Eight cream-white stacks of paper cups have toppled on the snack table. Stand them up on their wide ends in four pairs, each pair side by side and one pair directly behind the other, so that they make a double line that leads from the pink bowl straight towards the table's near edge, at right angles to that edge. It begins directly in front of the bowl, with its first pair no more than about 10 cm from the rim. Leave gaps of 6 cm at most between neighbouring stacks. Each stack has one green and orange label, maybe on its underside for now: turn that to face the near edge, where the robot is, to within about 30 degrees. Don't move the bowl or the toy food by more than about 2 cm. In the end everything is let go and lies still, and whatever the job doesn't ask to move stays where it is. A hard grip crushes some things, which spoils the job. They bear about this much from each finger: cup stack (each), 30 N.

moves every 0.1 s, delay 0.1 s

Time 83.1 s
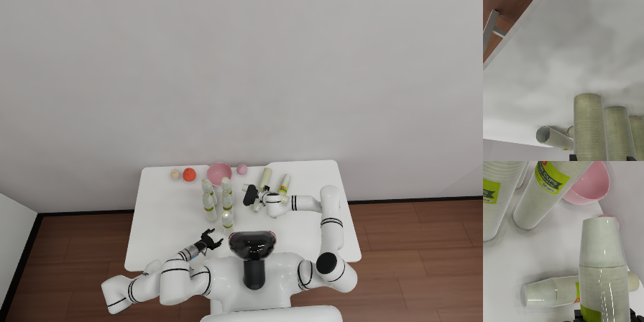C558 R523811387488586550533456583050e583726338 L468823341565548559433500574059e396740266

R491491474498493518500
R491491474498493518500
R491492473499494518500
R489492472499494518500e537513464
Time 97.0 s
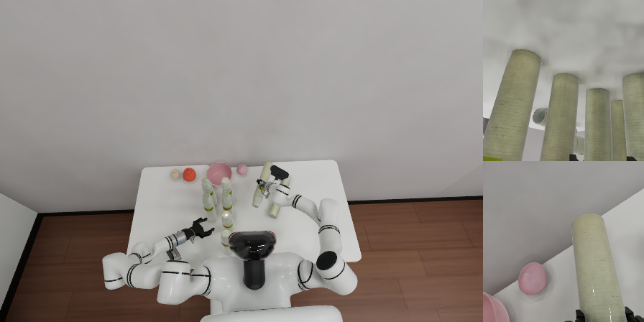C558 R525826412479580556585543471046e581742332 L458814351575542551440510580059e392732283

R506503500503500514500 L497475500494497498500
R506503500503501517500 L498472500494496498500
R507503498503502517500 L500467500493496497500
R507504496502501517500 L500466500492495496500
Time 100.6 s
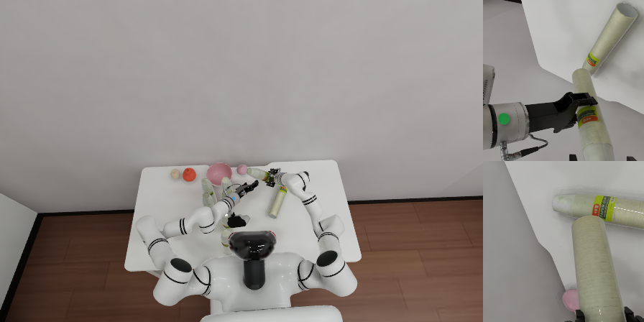C558 R531799407473583549470541414046e578751325 L510773388550546573424564512059e416741318

R505500506495508505500 L509512511503493499500
R503500503497505503500 L505507507502496499500
R502499501 L503507505501497499500
R501500500 L503506507502496499500
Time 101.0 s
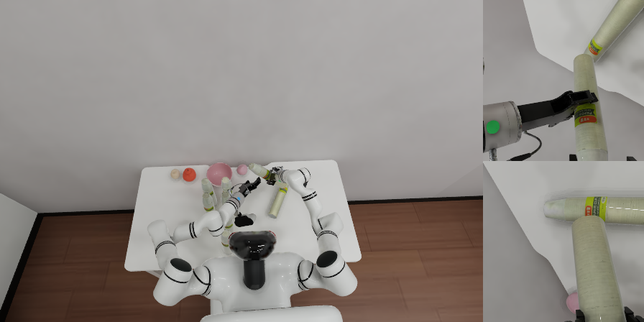C558 R532799408473584547462535415046e577750327 L513776391546543578424565509059e423749316

L504507506502497499500
L503506505501497499500
L502506505501497500500
L503505505501497500500
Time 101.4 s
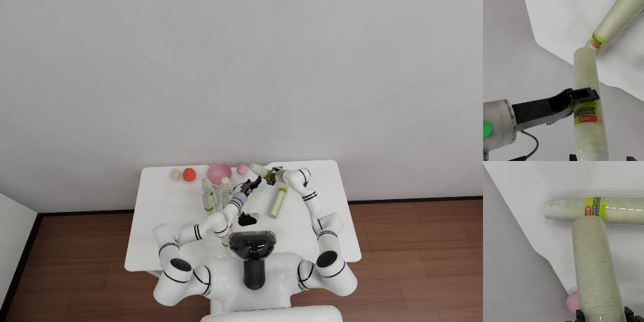C558 R532799408473584547462535415046e577750327 L514778394543540581425565508059e427752314

Re504497502 L502506506501497499500
Re505497502 L501504504
L500503501
hold
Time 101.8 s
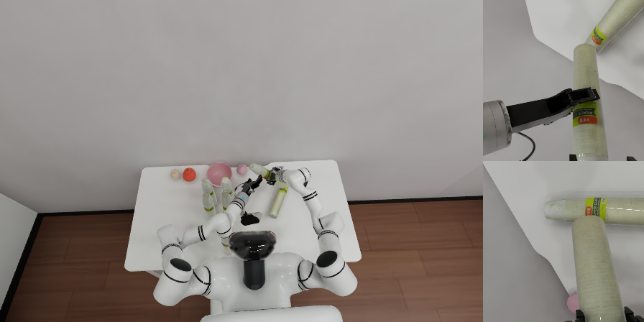C558 R533799408474584547461535415046e578750327 L515779395541539583425566506059e430754314

hold
hold
hold
hold
hold
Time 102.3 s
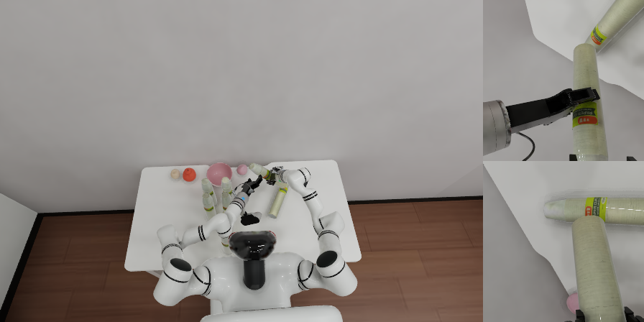C558 R532799408473584547461535415046e578750327 L515780395541539583425566506059e430754314

L505502505501500501500
L510504511501499502500
L513505516
L512505517
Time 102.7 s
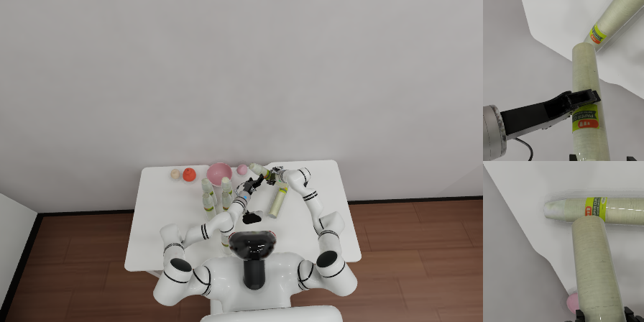C558 R532799408473584547461535415046e578749327 L518781399539539583424564506059e433754316

L508506515e508492512
L507505512e505491511
L505503511
L504503509
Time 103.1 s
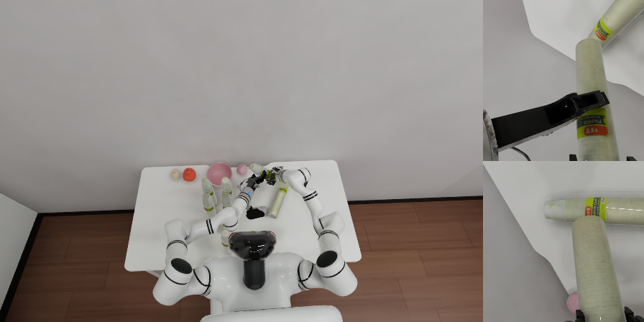C558 R532799408473584547461535415046e578749327 L520784405539539583424564506059e437752319

L504502507
L504501505
L503501505
L504501505e502492508
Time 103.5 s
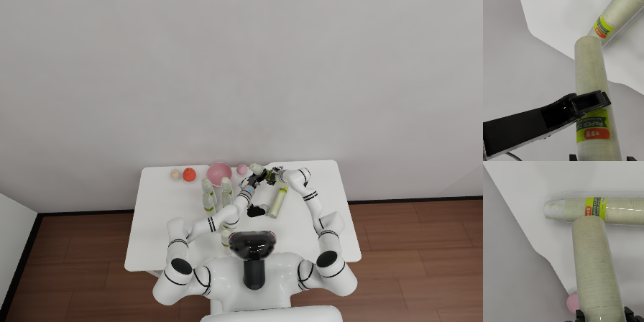C558 R532799408473584547461535415046e578749327 L521785407539539583424564506059e438751321

L503501506e502491509
L501500506
L500500503500500501494
L500499501500500500494
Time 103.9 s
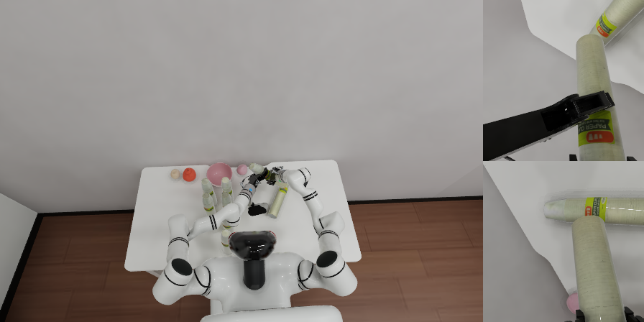C558 R532799408473584547461535415046e578749327 L523786408540539583424565506058e439749322

L499498501501500500488
L499499501501500500488
L500499501500500500488
L500499501500500500488
